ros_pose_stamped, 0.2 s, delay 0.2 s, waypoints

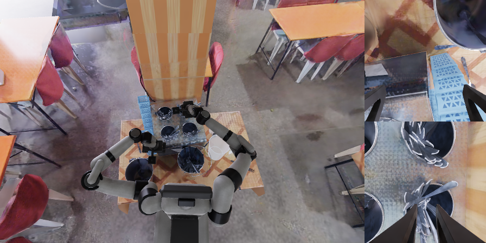R 557 27 348, 37 42 -83, 86 17 48, 21. L 307 188 268, 1 1 -100, -2 100 1, 89. Camera -121 23 1398, 50 0 -87, 4 -100 2
right_pose: {position: {x: 0.5569, y: 0.0268, z: 0.3483}, orientation: {x: 0.573, y: 0.766, z: 0.291, w: 0.026}}
right_gripper: {position: 0.0214}
left_pose: {position: {x: 0.3071, y: 0.1883, z: 0.2681}, orientation: {x: -0.010, y: 1.000, z: 0.003, w: 0.004}}
left_gripper: {position: 0.0891}

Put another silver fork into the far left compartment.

right_pose: {position: {x: 0.5481, y: 0.0021, z: 0.3478}, orientation: {x: 0.547, y: 0.785, z: 0.284, w: 0.073}}
right_gripper: {position: 0.0233}
